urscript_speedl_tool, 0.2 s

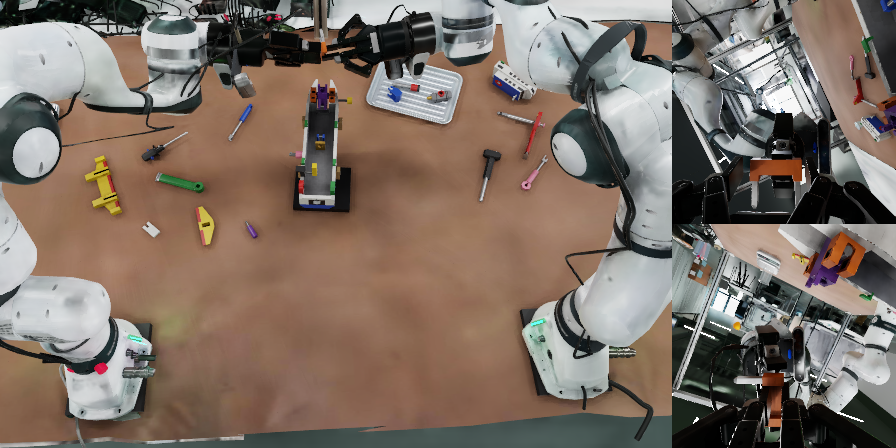R -17 823 791, -98 6 -19, 19 42 -89, 14. L -35 817 785, 100 6 -6, -3 90 43, 65. Camera 1221, 0 90 43, 100 0 0

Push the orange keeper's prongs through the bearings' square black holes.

speedl(in_tool([0.000, 0.000, 0.000, 0.00, 0.00, 0.00]), a=5) # right
rq_move(255) # right
speedl(in_tool([-0.001, 0.002, 0.000, 0.00, 0.00, 0.00]), a=5) # left
rq_move(66) # left
